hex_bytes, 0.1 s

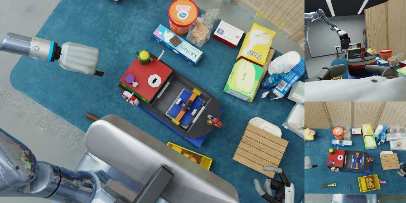R 345 875 -89, -71 -17 68, 67 13 73, 38, tips -16 99 121, -28 133 136, -31 81 85, -49 78 81, -63 79 64. L -204 841 249, -4 98 -17, 96 -1 -28, 35, tips 16 96 122, 36 128 135, 29 80 71, 47 78 67, 63 84 55. Camera 1083, 0 99 17, 100 0 0

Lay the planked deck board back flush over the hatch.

7E48097E97858968769D28008008008008008008008008008008008008008008008008008008008008008E2800800800800800800800800800800800800800800800
